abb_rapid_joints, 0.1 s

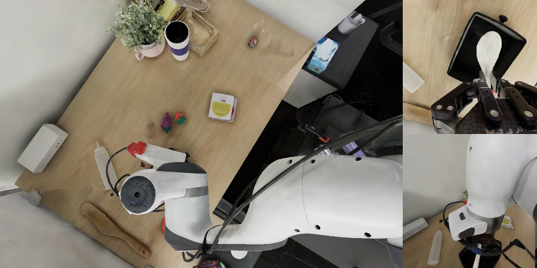R joints 15 36 16 -96 -8 132 -73, 595 340 143, -1 5 -100, -96 -27 -1, 17. Camera 537 194 902, 4 -7 -100, -86 -51 0
MoveAbsJ [15.1,35.9,16.1,-95.9,-8.3,131.7,-73.2], vmax, fine, tool0;
g_MoveTo 17.1;

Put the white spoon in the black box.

MoveAbsJ [17.3,39.7,14.3,-90.7,-10.8,128.8,-71.1], vmax, fine, tool0;
g_MoveTo 0.0;
